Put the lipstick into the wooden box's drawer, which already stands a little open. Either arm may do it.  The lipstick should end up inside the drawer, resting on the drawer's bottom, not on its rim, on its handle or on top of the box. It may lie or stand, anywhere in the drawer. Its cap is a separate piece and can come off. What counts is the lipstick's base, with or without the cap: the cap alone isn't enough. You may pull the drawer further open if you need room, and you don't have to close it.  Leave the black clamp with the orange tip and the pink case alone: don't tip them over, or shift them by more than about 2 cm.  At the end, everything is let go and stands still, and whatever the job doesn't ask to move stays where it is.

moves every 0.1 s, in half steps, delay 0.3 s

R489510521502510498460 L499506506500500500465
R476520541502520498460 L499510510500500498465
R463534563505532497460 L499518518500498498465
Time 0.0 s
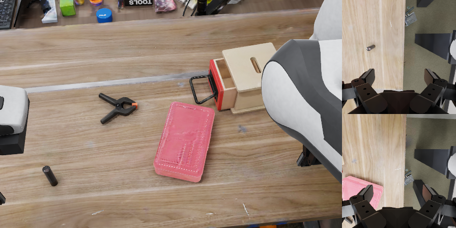C555 R553646334499600499512499401085e567562217 L428649318499600498513498401085e444562202

R455546576503538496466 L499528524501498496481
R455550578501538496482 L498532526
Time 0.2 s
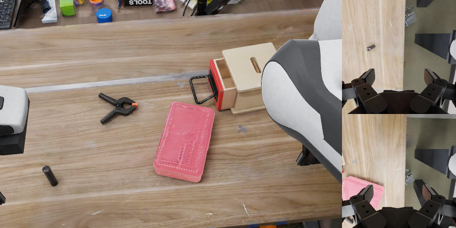C555 R553646335499600500510501401077e566562217 L428649318499600498513498401077e444562202

R454550582498538498490 L497542532499498494500
R453550586498540498500 L499548536499496492500
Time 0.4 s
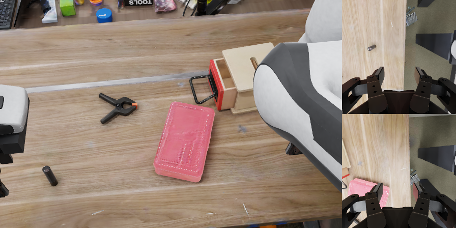C555 R551647339500600504503504400049e566561220 L428649319499600499513499401052e444561203

R456546583498538500500 L499546536499496492500
R454546584500538500500 L501548538497496490500
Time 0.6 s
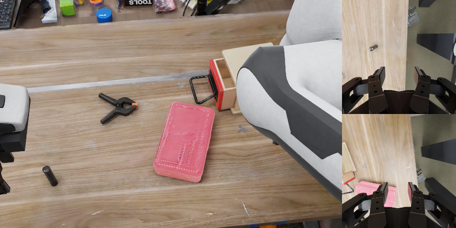C555 R548650344503600505494505400035e564559225 L428651320499600499513500401050e443561205

R453546586500540498500 L502548541497496490500
R458544583500538498500 L504544541499498490500
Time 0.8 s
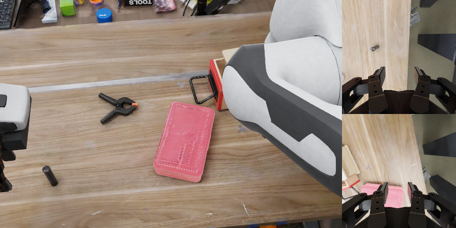C555 R544653349504600506484507401035e562557232 L427653323499600500513500401050e443559208

R458546585503538496500 L504544545499498490500
R459548589503538494500 L504544545499498490500
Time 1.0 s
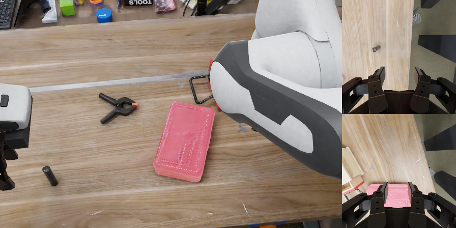C555 R541656354505600506475507403035e560555239 L427656325500600500514500401050e442558211

R464546584503536494500 L504542543499498490500
R460548585503536494500 L504544545499500490500
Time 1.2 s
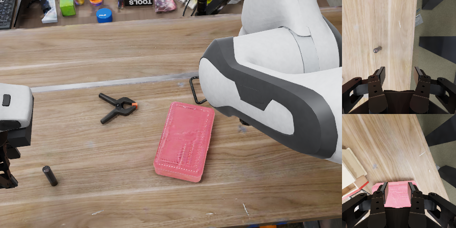C555 R538659360505600507465508407035e559554246 L427659327502600500515500401050e442557215

R459550589503538494500 L504544545500500488500
R462548585503536494500 L504542543499500490500
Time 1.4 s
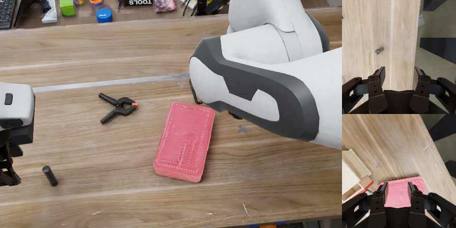C555 R535661365507599508457510410035e558554253 L427662330503600500517500401050e441556219

R457550589503538496500 L504546545499500490500
R457552591503538496500 L504548545499500490500
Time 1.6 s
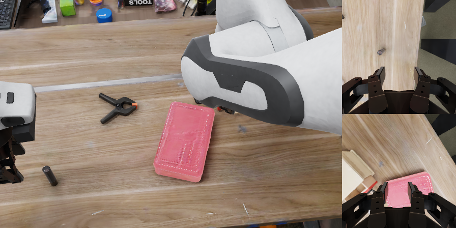C555 R532664370509599508449512415035e557555259 L427665332504600501517500401050e440555223

R457548587503536496500 L504546543499500490500
R455550589503536496500 L502548543499500490500
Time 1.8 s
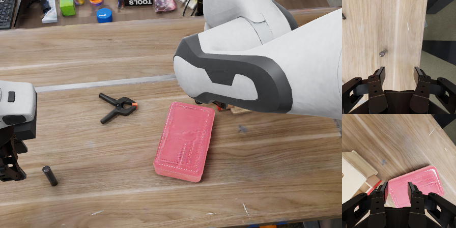C555 R529666375511599509441514420035e556556267 L426667334505600501518500402050e440555227

R453552588503538494500 L502550543499500490500
R454548580503536494500 L503548539501500490500
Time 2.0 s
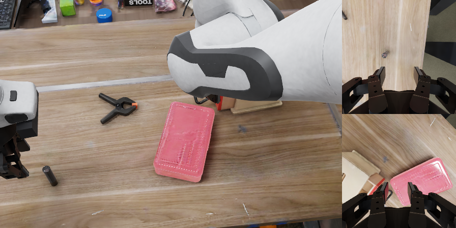C555 R526669381513599509434515427035e556557274 L426670337507600501518500402050e439554231

R456552581501538494500 L503552539501500490500
R458554583501540492500 L503554537501500490500
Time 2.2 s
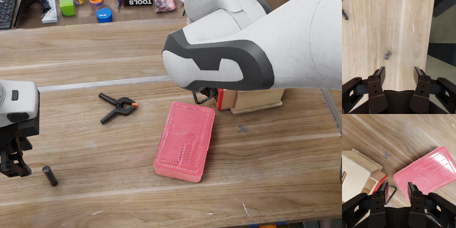C555 R523672387514599510428517433035e556560281 L426673339508600502519500402050e438554235

R464552580501538492500 L503550535501500492500
R466558582503538490500 L501554533499500492500
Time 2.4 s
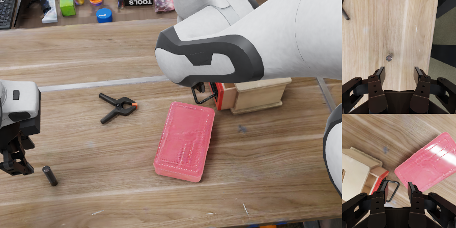C555 R520675392515598510422518440035e555563287 L426676342510599502519500402050e437554239

R471562579503536490500 L502552531499500492500
R476560571503534490500 L502550529501500492500
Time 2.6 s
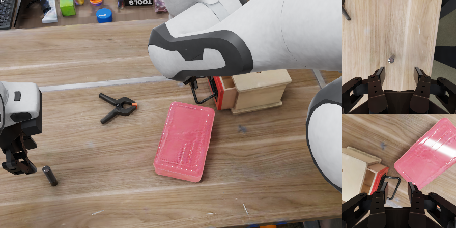C555 R517677397517598509416519449035e553566293 L426679343511599503520500402050e437554243

R482550556501526492500 L501540524501500494500
R492546545501522492500 L501534518
